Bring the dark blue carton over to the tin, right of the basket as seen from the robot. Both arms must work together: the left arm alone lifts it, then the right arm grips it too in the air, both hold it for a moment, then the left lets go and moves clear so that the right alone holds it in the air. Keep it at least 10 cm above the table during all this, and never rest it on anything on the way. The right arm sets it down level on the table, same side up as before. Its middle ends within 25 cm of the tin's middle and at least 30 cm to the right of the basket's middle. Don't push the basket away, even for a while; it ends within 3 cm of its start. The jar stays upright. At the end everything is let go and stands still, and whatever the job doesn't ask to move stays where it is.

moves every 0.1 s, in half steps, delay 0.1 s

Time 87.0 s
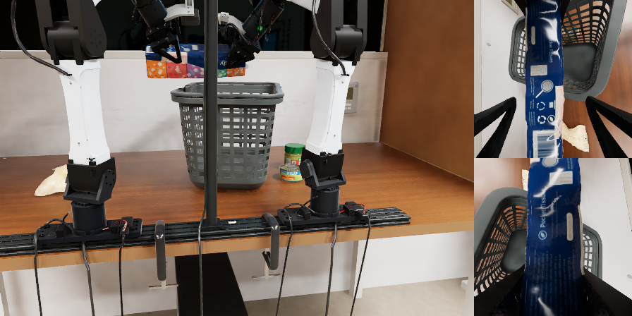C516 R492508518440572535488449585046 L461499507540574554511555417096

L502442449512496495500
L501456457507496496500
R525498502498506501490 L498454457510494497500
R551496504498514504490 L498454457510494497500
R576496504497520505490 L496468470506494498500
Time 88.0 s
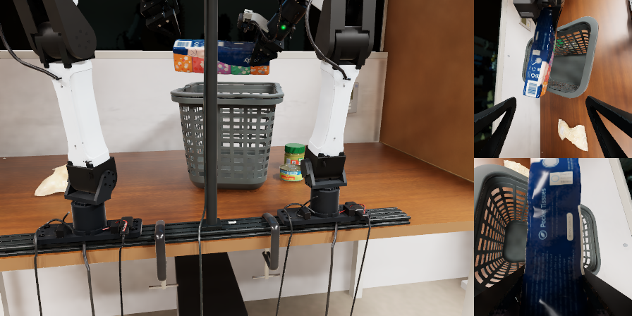C516 R510506521444570545508450587046 L462485493544566561513562423096

R581502500495520507490 L497500505
R556500495498512504490 L500504506
R556502495500510506490 L500504506
R564504496496512508490 L500504503
R580506499495518509490
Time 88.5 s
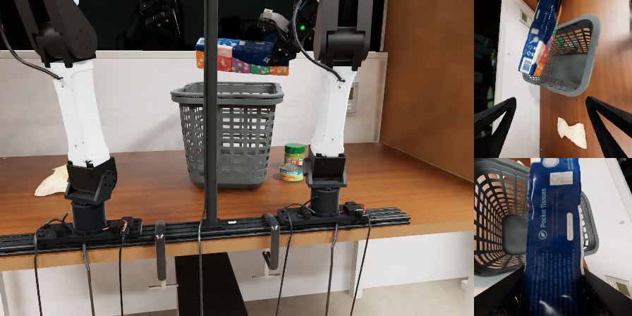C516 R525507522449569551523454586046 L462485494542567561514562423096

R554504496498510507490
R551504499498510507490
R560510500495512509490
R576512504493518511490
R555512506495510509490
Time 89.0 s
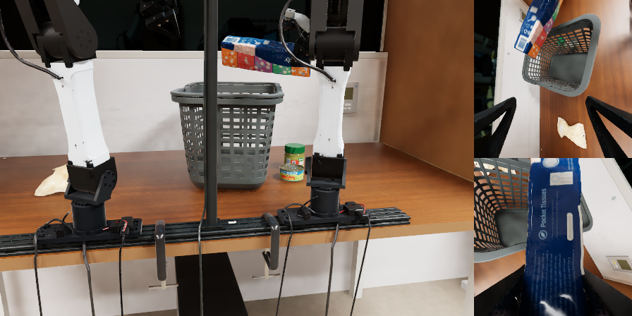C516 R540507522454568557539458582046 L462485494542567561514562423096

R555514509495510509490
R562512505496512511490
R577514508495518512490
R556510508496510508490
R555514509498510510490
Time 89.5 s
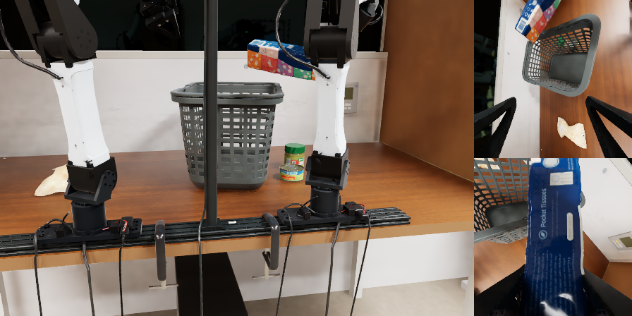C516 R555511523458569559554466577046 L462485494542567561514562423096

R560514510499512508490
R573518509497518513490
R555516509498512510490
R553526510498510510490
R556532511496512511490
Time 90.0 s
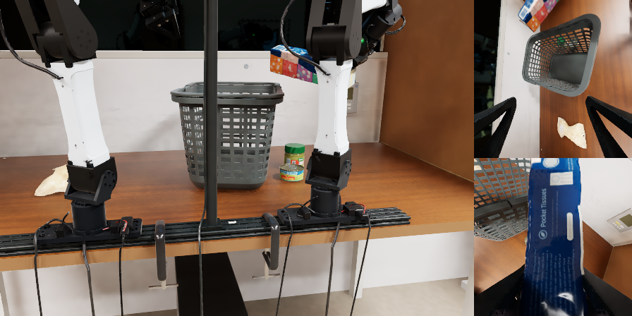C516 R568515524462569562565473571046 L462485494542567561514562423096

R567546512495516512490
R550542510493512511490
R545552507489510512490
R545560507489512512490
R555576506487516513490
